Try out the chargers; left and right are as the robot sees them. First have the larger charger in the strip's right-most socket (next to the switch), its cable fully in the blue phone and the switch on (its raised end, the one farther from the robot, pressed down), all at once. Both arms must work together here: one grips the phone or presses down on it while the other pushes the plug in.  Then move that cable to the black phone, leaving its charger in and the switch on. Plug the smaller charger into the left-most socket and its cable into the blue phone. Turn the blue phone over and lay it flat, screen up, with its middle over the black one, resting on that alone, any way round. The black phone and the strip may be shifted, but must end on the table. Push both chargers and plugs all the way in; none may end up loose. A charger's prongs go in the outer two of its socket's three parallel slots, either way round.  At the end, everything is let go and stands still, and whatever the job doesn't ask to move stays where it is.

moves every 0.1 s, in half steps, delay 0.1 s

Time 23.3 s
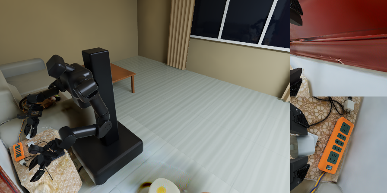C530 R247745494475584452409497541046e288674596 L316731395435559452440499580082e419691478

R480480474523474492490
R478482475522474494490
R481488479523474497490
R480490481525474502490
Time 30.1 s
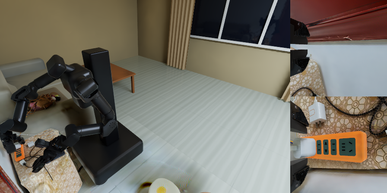C530 R235750475472590534420498440052e274647515 L315732411428558462453499588005e431688478

R525460493472520495500e448492561 L502508568500516500500
R532486503470522489500 L500508567500518500500e538482492
R529496513472524490500 L502508568500518500500e535482489
R527494509470524489500 L500506565500516500500
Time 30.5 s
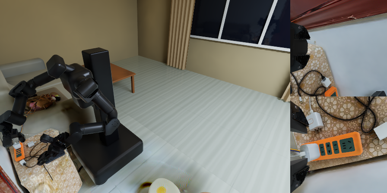C530 R239743475479596520411491454052e265645526 L315733424424557471464499593000e438685479

R527494509470524489500 L502506568501516498500
R524492510472524490500 L500506567500516500500
R527494509470524489500 L500506567500516500500
R524494510469524491500 L502508568502518501500
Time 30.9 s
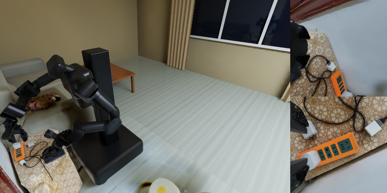C530 R243742478487599502405488473052e261652542 L315734437421557479474500597000e443682478

R522494514470526489500 L500504567502518501500
R513486510470526494500 L502506566500516500500
R512488512470526494500 L500504567500516500500
R514492513471524492500 L502506568500516500500
